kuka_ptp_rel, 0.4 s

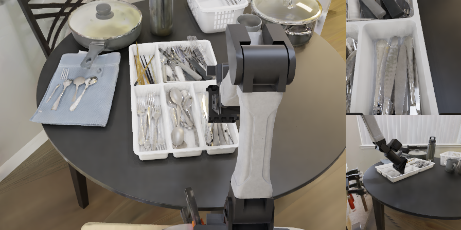R joints 4 114 43 25 0 0, 405 29 34, 70 5 -71, 7 -100 -1, 22. Camera -354 125 819, 70 3 -71, 5 -100 0

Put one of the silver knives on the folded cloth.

PTP_REL {A1 0.00, A2 0.11, A3 -0.04, A4 -0.07, A5 0.01, A6 0.00}
GRIP(21.6)
